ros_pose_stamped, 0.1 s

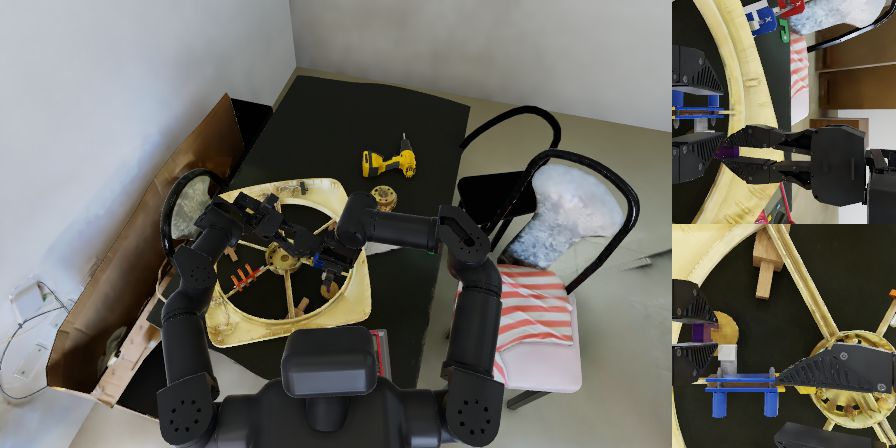R 436 -4 109, 7 17 -98, 93 -36 0, 18. L 518 53 160, -32 -80 -50, -93 37 0, 37. Camera -105 -22 1185, 57 -1 -82, -4 -100 -2
right_pose: {position: {x: 0.4364, y: -0.0041, z: 0.1094}, orientation: {x: -0.822, y: -0.562, z: -0.076, w: 0.053}}
right_gripper: {position: 0.0181}
left_pose: {position: {x: 0.5179, y: 0.0526, z: 0.1599}, orientation: {x: 0.486, y: -0.718, z: 0.278, w: 0.413}}
left_gripper: {position: 0.0374}

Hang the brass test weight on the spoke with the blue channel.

right_pose: {position: {x: 0.4409, y: -0.0108, z: 0.1103}, orientation: {x: -0.823, y: -0.560, z: -0.075, w: 0.052}}
right_gripper: {position: 0.0000}
left_pose: {position: {x: 0.5179, y: 0.0525, z: 0.1598}, orientation: {x: 0.486, y: -0.718, z: 0.278, w: 0.412}}
left_gripper: {position: 0.0381}
